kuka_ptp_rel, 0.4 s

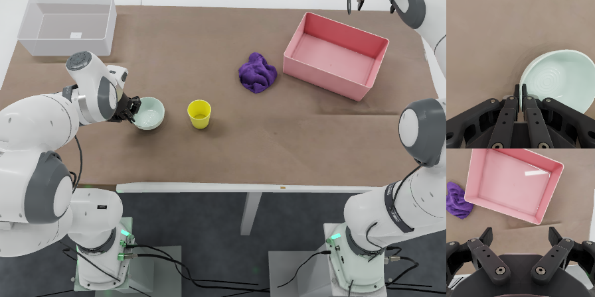R joints 2 -4 -2 -93 -1 93 8, 548 -396 359, 6 -1 -100, -12 -99 0, 88. L joints -3 -25 -9 -163 -21 143 -19, 369 335 45, 9 -17 -98, 43 -88 19, 6. Camera -276 30 1121, 45 0 -89, 1 -100 1

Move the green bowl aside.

L: PTP_REL {A1 1.36, A2 -3.47, A3 -0.57, A4 4.89, A5 1.89, A6 -8.23, A7 -2.25}
L: GRIP(0.4)
